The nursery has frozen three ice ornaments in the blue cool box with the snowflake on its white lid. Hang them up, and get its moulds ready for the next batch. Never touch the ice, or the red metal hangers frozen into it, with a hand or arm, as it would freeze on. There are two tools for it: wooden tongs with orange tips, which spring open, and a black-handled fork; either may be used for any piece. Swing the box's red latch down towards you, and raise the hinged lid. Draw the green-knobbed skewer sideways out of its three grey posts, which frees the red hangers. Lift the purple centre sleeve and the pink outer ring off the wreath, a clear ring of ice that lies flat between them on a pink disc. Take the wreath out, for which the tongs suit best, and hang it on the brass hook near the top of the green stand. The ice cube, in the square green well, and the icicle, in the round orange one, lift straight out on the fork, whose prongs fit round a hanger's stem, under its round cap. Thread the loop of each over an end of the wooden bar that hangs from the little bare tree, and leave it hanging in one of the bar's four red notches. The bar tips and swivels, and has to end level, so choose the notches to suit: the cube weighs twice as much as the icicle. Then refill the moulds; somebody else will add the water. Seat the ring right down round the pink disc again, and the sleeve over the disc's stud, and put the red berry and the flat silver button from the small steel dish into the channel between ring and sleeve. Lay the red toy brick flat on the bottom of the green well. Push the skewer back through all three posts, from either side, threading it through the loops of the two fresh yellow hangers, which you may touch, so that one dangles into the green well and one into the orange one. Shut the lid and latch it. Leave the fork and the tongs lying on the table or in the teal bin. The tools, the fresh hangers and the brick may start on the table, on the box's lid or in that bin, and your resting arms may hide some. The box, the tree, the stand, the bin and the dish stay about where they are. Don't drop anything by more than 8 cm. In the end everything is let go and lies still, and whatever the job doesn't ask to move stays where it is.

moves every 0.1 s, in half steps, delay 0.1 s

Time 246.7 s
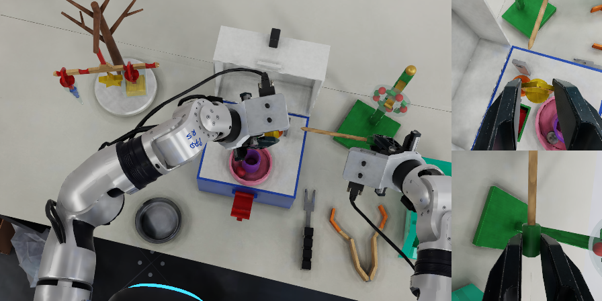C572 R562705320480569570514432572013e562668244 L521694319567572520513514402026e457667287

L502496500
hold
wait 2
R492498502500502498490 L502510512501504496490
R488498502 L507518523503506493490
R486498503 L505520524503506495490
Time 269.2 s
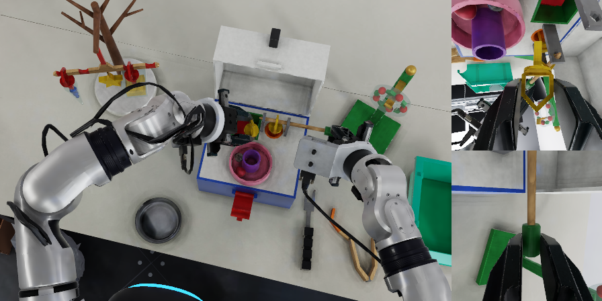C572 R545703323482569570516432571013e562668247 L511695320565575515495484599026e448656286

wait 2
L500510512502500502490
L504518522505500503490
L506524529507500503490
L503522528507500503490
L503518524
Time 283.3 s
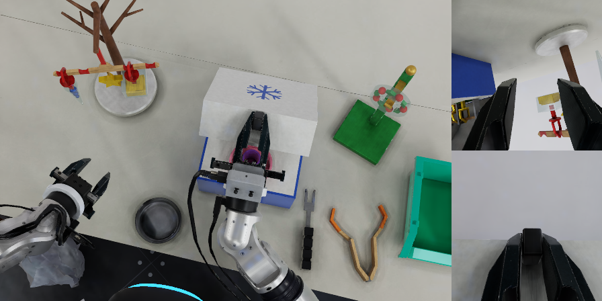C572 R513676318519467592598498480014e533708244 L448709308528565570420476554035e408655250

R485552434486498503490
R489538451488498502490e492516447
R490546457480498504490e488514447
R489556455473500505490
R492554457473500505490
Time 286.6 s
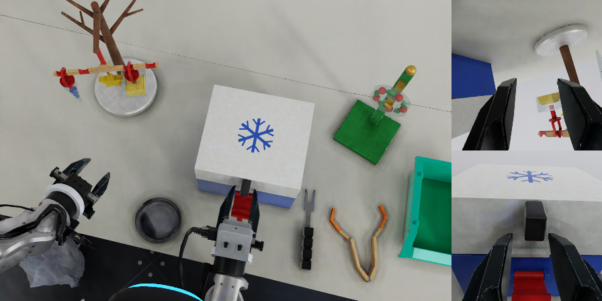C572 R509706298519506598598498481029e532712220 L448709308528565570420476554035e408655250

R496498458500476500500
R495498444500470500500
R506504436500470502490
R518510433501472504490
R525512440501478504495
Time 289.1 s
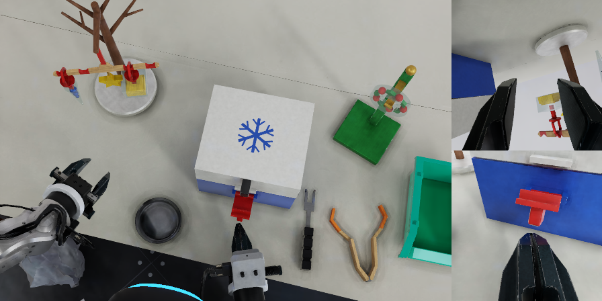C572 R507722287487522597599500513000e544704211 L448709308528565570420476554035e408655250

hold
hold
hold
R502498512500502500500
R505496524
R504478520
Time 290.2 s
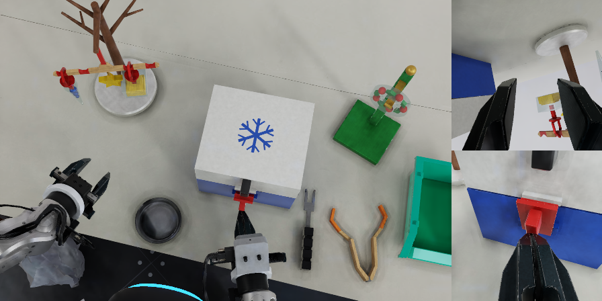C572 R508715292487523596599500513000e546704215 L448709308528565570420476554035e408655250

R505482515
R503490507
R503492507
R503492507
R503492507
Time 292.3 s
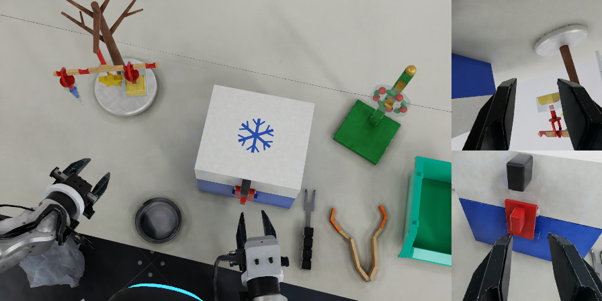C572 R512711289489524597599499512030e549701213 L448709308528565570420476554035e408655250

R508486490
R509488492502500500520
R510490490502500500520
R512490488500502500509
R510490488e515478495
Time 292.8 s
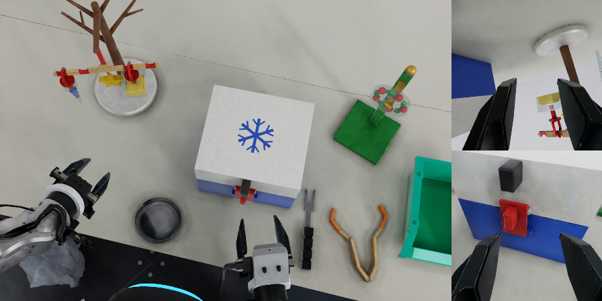C572 R515709287489523597599499512049e552697210 L448709308528565570420476554035e408655250

R507492493e514484499
R501498496
hold
hold
hold
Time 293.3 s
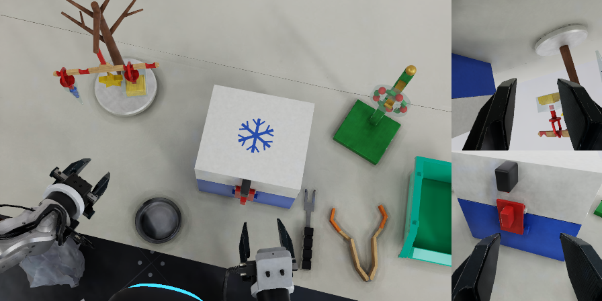C572 R516708285489523597599499511049e553695209 L448709308528565570420476554035e408655250

hold
hold
hold
hold
hold
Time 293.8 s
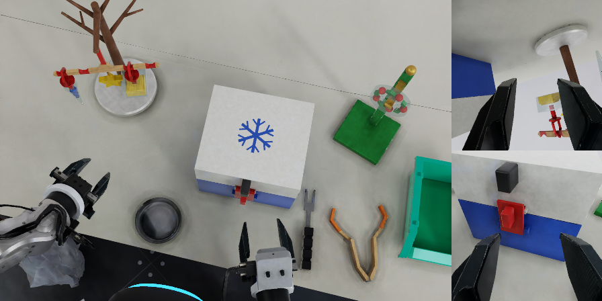C572 R516708285489523597599500511049e553695209 L448709308528565570420476554035e408655250

hold
hold
hold
hold
hold
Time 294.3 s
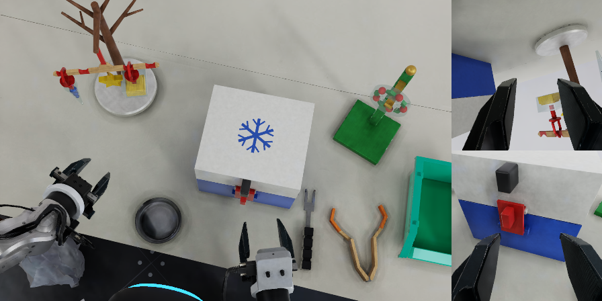C572 R516708285489523597599500511049e553695209 L448709308528565570420476554035e408655250

done
